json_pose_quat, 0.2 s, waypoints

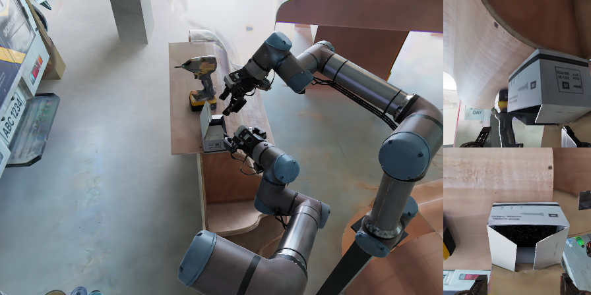R 591 64 435, 27 51 -82, -88 47 0, 77. L 508 73 378, 93 -9 -34, 10 100 0, 75. Camera -133 596 1272, 52 -38 -77, -58 -82 1
{"right": {"position": [0.591, 0.064, 0.435], "rotation": [0.258, -0.491, 0.817, 0.156], "gripper": 0.077}, "left": {"position": [0.508, 0.073, 0.378], "rotation": [0.572, 0.040, 0.819, -0.026], "gripper": 0.075}}

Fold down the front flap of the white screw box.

{"right": {"position": [0.594, 0.073, 0.420], "rotation": [0.236, -0.495, 0.824, 0.142], "gripper": 0.042}, "left": {"position": [0.530, 0.069, 0.375], "rotation": [0.572, 0.043, 0.818, -0.029], "gripper": 0.033}}
